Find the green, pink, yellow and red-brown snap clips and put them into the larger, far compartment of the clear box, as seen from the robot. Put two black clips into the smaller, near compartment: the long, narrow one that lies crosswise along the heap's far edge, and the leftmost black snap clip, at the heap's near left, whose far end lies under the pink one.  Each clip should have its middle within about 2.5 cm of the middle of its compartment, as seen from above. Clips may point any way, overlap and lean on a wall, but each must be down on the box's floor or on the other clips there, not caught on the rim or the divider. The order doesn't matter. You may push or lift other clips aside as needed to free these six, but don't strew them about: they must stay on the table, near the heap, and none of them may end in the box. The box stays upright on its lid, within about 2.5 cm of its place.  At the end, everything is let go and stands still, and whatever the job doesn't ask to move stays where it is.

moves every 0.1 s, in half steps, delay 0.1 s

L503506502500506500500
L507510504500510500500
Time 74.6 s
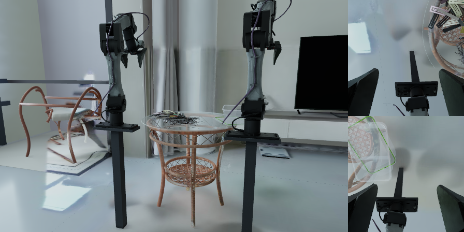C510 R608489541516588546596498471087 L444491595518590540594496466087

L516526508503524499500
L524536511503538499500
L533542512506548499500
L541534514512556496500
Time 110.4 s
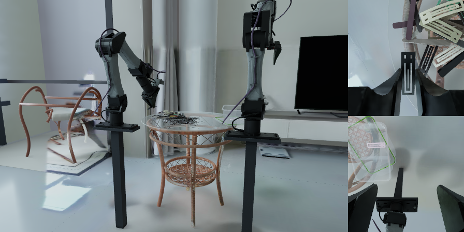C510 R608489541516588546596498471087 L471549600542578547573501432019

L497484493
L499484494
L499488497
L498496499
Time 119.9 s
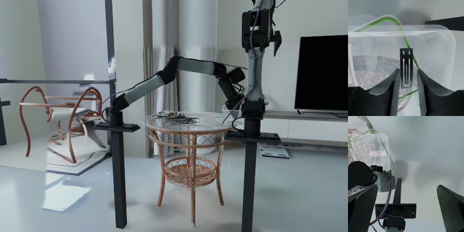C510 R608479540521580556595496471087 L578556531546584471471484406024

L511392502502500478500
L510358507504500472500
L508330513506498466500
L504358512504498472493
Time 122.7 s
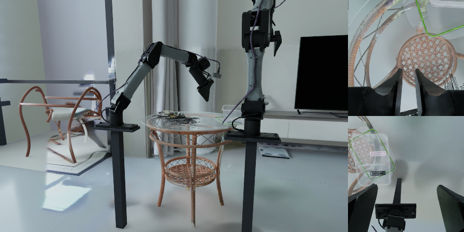C510 R608479540521580556595496471087 L550539587558581488478502403018

L453466546511504490500
L441472550511504490500
L457466544511504490500
L456466546511504490500
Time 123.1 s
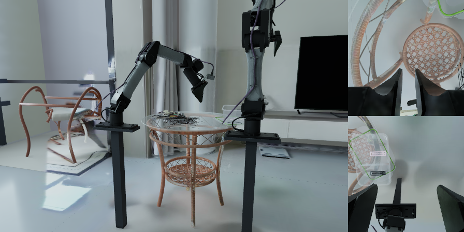C510 R608479540521580556595496471087 L540541596557582491479503402018

L454468542511506490500
L438474544511504490500
L453470536510504492500
L449468538511504490500
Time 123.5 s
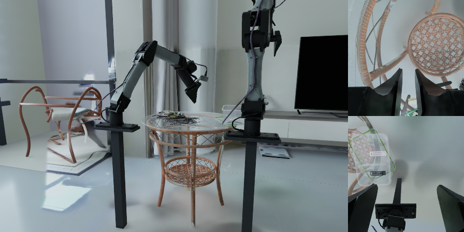C510 R608479540521580556595496471087 L531543602556582493481505402018

L448470536511504490500
L434476536510504492500
L452470531510504492500
L449472531511504490500
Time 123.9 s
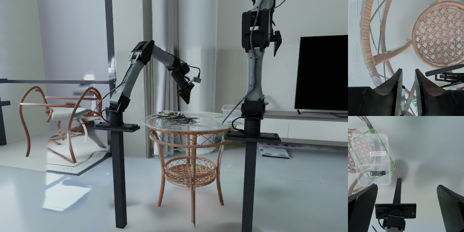C510 R608479540521580556595496471087 L522545608556583495482506402018

L450476525511506490500
L443480522510506492500
L453476524510504492500
L466480519510504492500
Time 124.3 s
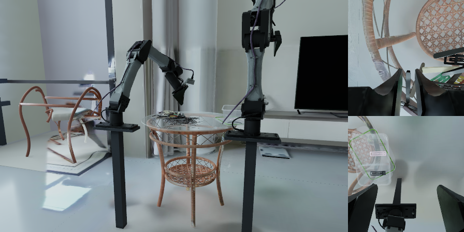C510 R608479540521580556595496471087 L513548612556583496483507402018

L480486509507506493500
L485488505506506494500
L487486506504506493500
L486486507504504493500
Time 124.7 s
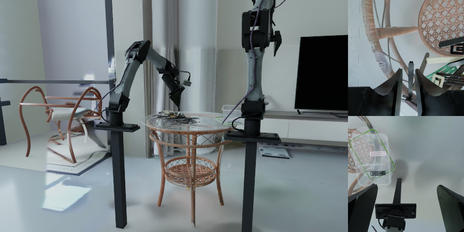C510 R608479540521580556595496471087 L510550613556583496482508402018

L490486505504504493500
L494490501503504495500
L498492499503504495500
L500496500502504494500
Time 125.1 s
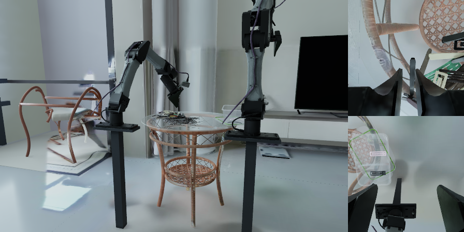C510 R608479540521580556595496471087 L508551614556583497482509402018

L499498497
L500492500
L500492500
L500488500
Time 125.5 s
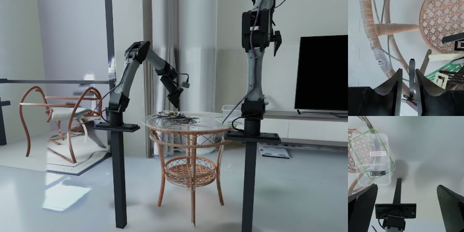C510 R608479540521580556595496471087 L508552614557582497481509402018

L498490499
L498490499
L498490499
L498490499
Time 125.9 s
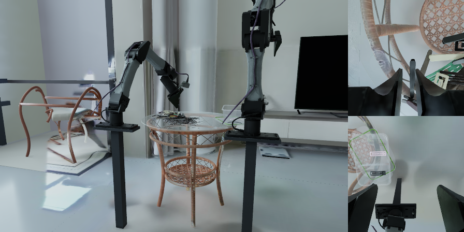C510 R608479540521580556595496471087 L508552614557582496481509402018

L499490497
L499492497
L499492497
L500490500
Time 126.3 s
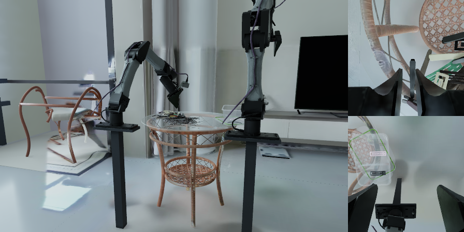C510 R608479540521580556595496471087 L508552614558581496480509402018

L500490500
L500490500
L500492500
L500494500
hold
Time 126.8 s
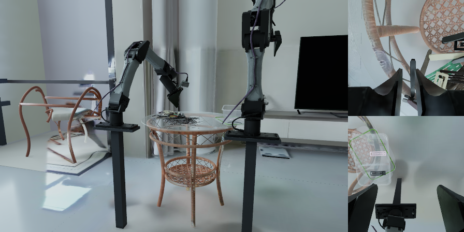C510 R608479540521580556595496471087 L508551614559581496480510402018

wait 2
L498512499498500503500
L499522497495500504500
L499532497494500506500
L498542496491500506500
L498544496491500506500
L498552496490500508500
L497556493489500510500
L497560493487500508500
L495558492487500508500
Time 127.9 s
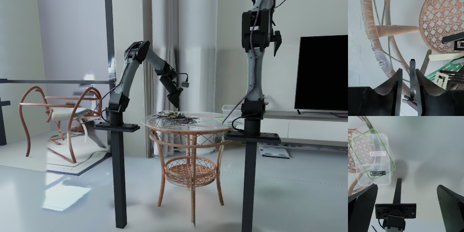C510 R608479540521580556595496471087 L508553614558581495480508402018

L495558492489500510500
L497554493489500510500
L497554493490500508500
L497554493490500508500
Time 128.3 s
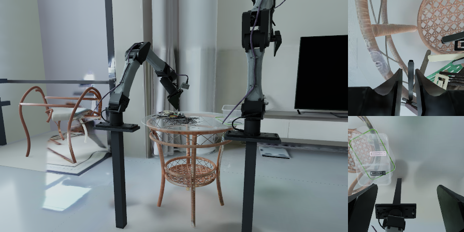C510 R608479540521580556595496471087 L508555613557582494480506402018

L496548495490500508500
L497548493490500508500
L497546493490500508500
L498542496491500506500
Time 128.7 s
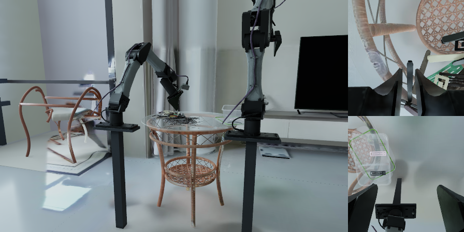C510 R608479540521580556595496471087 L508556613557582493480506402018

L498540496493500507500
L498540496493500507500
L499534497494500506500
L500518500
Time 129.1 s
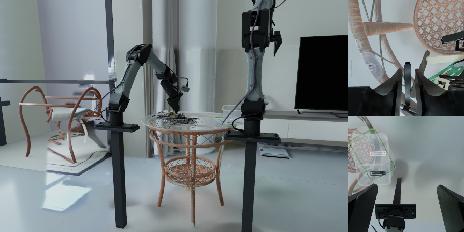C510 R608479540521580556595496471087 L507561612555583490480502402018

L502502504
L502498504
hold
hold
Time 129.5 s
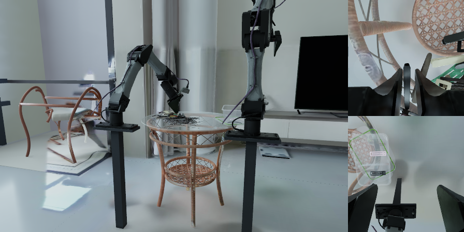C510 R608479540521580556595496471087 L507561613555583490480502402018

hold
hold
hold
hold
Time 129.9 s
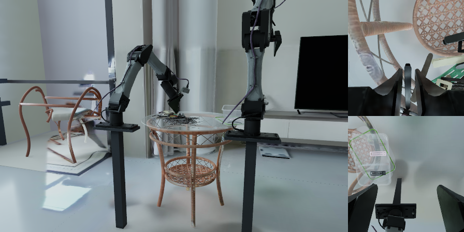C510 R608479540521580556595496471087 L507561613555583491480502402018

L497502501500498500495
L497502501500498500495
L498502499500500500492
L499502497500500500493
L500502500500500500495
